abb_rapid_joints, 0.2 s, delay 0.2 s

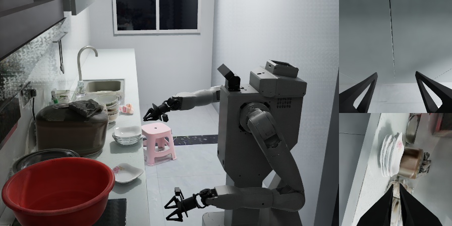R joints 22 -75 -17 131 21 -7 23, 535 -290 106, 85 42 -31, 23 24 94, 14. L joints -30 5 2 -125 4 26 -1, 454 241 -188, 93 -1 -37, -1 -100 -1, 89. Torso joints -555. Camera 602 1793 902, -10 -93 -34, -99 10 0
T_ROB_R: MoveAbsJ [21.7,-75.5,-16.6,130.9,21.0,-7.0,23.3], vmax, fine, tool0;
T_ROB_R: g_MoveTo 14.2;
T_ROB_L: MoveAbsJ [-29.8,4.6,1.7,-124.7,4.4,26.5,-0.5], vmax, fine, tool0;
T_ROB_L: g_MoveTo 89.3;
Set_torso [-555.0];

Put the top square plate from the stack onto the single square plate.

T_ROB_R: MoveAbsJ [20.4,-77.4,-15.2,130.2,20.7,-7.1,22.7], vmax, fine, tool0;
T_ROB_R: g_MoveTo 15.9;
